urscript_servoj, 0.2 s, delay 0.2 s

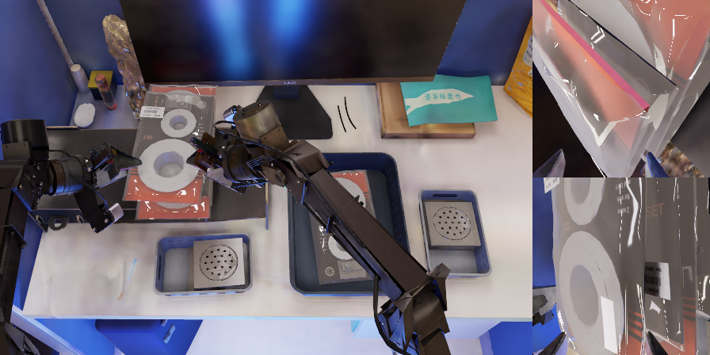R joints 31 127 129 -41 -22 59, 480 68 236, 39 69 -61, -11 -62 -78, 49. L joints 5 115 111 -50 46 161, 501 198 228, 40 -72 -56, 9 64 -76, 50. Camera -7 3 1005, 51 -5 -86, -11 -99 0
servoj([0.5391, 2.2181, 2.2430, -0.7086, -0.3830, 1.0261]) # right
rq_move(114) # right
servoj([0.0885, 2.0098, 1.9376, -0.8669, 0.8048, 2.8151]) # left
rq_move(109) # left

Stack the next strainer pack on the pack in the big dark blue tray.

servoj([0.5509, 2.2647, 2.2780, -0.7005, -0.3647, 1.0330]) # right
rq_move(111) # right
servoj([0.0688, 2.0144, 1.9212, -0.8177, 0.7943, 2.7838]) # left
rq_move(107) # left
